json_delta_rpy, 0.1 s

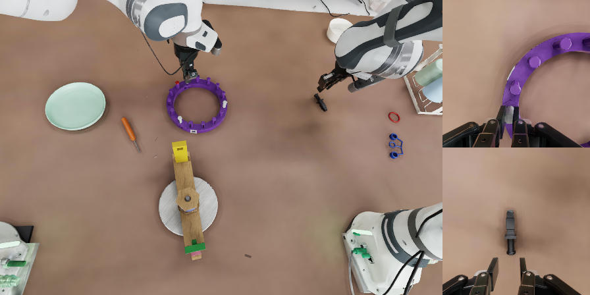R 506 -457 68, 9 4 -100, -40 92 0, 32. L 541 39 46, -3 1 -100, -92 -38 2, 13. Camera -3 7 706, 38 -11 -92, -4 -99 10

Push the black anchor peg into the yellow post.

{"left": {"position": {"x": 0.2, "y": -0.1, "z": 2.0}, "grip": 0.00}}
